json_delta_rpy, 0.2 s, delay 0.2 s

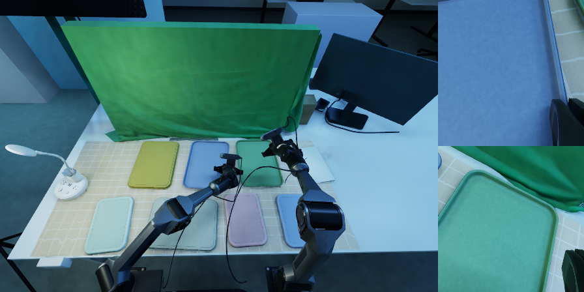R 523 -307 179, 75 2 -67, 32 -89 33, 0. L 490 -99 35, 72 0 -69, -9 -99 -10, 8. Camera -43 -36 870, 63 -2 -78, 0 -100 2

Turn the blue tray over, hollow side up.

{"right": {"position": {"x": 0.2, "y": -0.3, "z": -0.4}}, "left": {"position": {"x": -0.4, "y": -0.6, "z": -0.2}, "rotation": {"roll": 0.0, "pitch": 0.0, "yaw": -0.3}, "grip": 0.00}}
